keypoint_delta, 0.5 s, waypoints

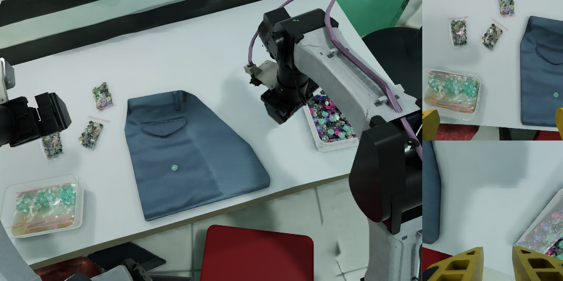R 90 608 372, -1 100 4, 76 -2 65, 23. L -359 421 259, -16 88 44, 95 1 32, 94. Camera 725, -11 88 45, 99 12 0

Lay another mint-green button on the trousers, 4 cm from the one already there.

R615490533511499487494501491 L500500500
